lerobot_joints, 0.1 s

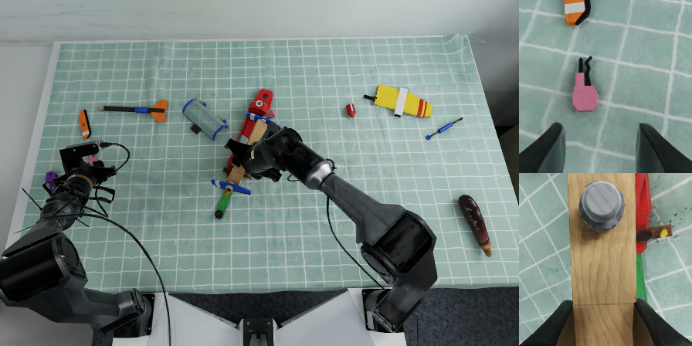R joints 42 108 -88 9 50 67, 327 33 143, 22 37 -90, -44 -79 -43, 30. L joints 26 96 -39 53 -10 -42, 362 441 60, 65 19 -74, 23 -97 -5, 38. Camera 6 0 928, 36 -1 -93, -2 -100 0
{"right_j1.pos": 41.7, "right_j2.pos": 107.5, "right_j3.pos": -87.8, "right_j4.pos": 9.5, "right_j5.pos": 49.9, "right_j6.pos": 66.6, "right_grip.pos": 29, "left_j1.pos": 26.3, "left_j2.pos": 95.7, "left_j3.pos": -38.7, "left_j4.pos": 52.5, "left_j5.pos": -9.5, "left_j6.pos": -42.4, "left_grip.pos": 36}

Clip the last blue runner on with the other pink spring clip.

{"right_j1.pos": 41.7, "right_j2.pos": 107.5, "right_j3.pos": -87.8, "right_j4.pos": 9.5, "right_j5.pos": 49.9, "right_j6.pos": 66.6, "right_grip.pos": 17, "left_j1.pos": 29.1, "left_j2.pos": 98.8, "left_j3.pos": -39.6, "left_j4.pos": 49.4, "left_j5.pos": -14.2, "left_j6.pos": -39.0, "left_grip.pos": 35}
